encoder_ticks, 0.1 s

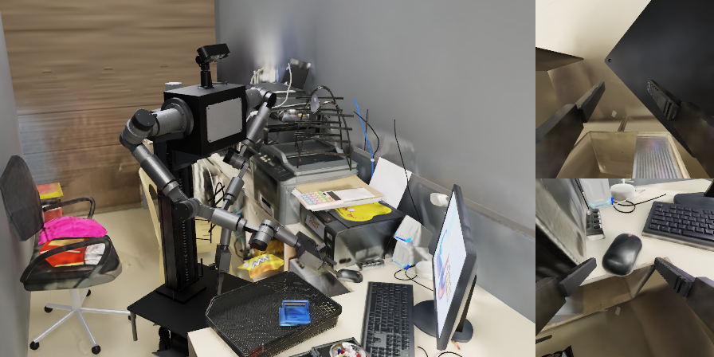R joints 136 -95 -114 -31 51 29 -47, 618 -41 43, 63 50 -59, 63 -78 1, 75. L joints -78 -126 146 -26 35 38 55, 116 -114 -184, 3 -31 -95, -70 67 -24, 56. Camera 1286 -1482 964, -52 78 -34, 83 56 0
3592,963,751,1697,2629,2379,1513,75,1164,613,3712,1749,2445,2485,2676,56

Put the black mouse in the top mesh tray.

3608,952,747,1740,2662,2359,1480,75,1164,613,3712,1749,2445,2485,2676,56
